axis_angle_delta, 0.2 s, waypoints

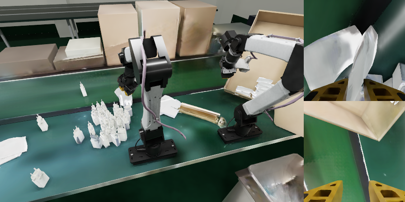R 268 -250 181, 44 -28 -85, -83 23 -50, 27. L 320 275 108, 25 20 -95, -78 -53 -32, 13. Camera -361 305 613, 74 -19 -65, -24 -97 0

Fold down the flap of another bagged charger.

right position: 2.3 4.0 1.6; rotation: 0.18 0.28 0.94 10.1; gripper: 2.8
left position: 0.1 -0.2 0.1; rotation: -0.95 0.24 0.20 0.5; gripper: 0.0
